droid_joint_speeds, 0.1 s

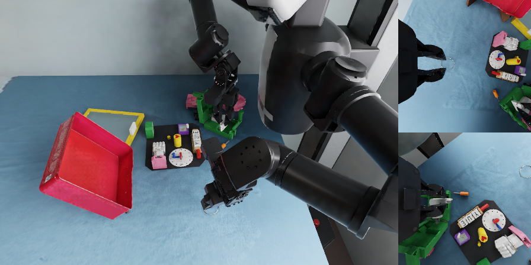R joints -121 -18 121 -129 -157 39 -47, 212 -41 79, 0 -3 -100, 86 -50 2, 18. L joints 78 77 65 -148 35 55 -42, 267 298 42, 12 -32 -94, -94 -35 0, 24. Camera 315 703 724, -1 -73 -68, -100 1 0

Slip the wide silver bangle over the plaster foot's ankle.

[0.16, -0.17, -0.26, -0.18, 0.61, -0.08, -0.01, 1.00, 0.00, 0.00, 0.00, 0.00, 0.00, 0.00, 0.00, 0.74]
